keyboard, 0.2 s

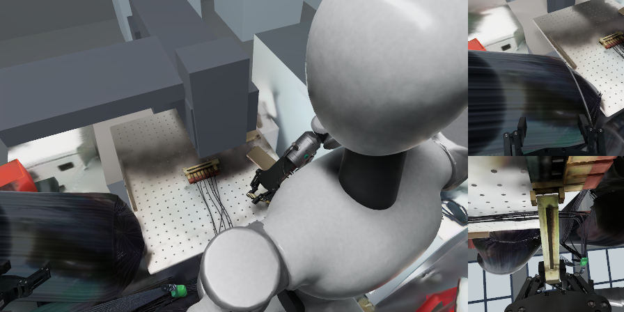R 55 714 467, -71 53 -47, 56 0 -83, 18. L -395 588 223, 0 56 83, 100 0 0, 70. Camera 816, 0 76 65, 100 0 0

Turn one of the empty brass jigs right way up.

R> d5 r4 w4 k1 j2 x2
